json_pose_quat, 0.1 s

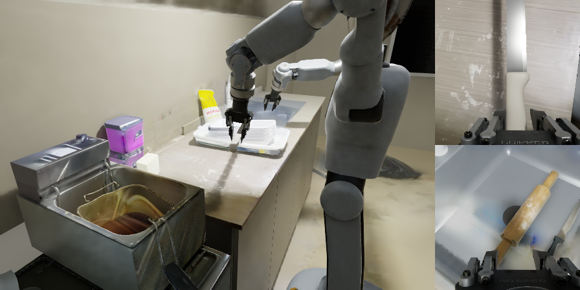R 481 -565 232, 35 -44 -83, -83 -56 -5, 45. L 364 222 325, 15 -23 -96, -98 -18 -11, 32. Camera 10 1097 685, 41 -83 -37, -90 -44 0
{"right": {"position": [0.481, -0.565, 0.232], "rotation": [0.114, 0.841, -0.457, 0.268], "gripper": 0.045}, "left": {"position": [0.364, 0.222, 0.325], "rotation": [0.042, 0.757, -0.638, 0.134], "gripper": 0.032}}

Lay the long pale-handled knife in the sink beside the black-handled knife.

{"right": {"position": [0.483, -0.560, 0.238], "rotation": [0.111, 0.851, -0.434, 0.276]}, "left": {"position": [0.373, 0.213, 0.337], "rotation": [0.040, 0.753, -0.641, 0.141], "gripper": 0.000}}
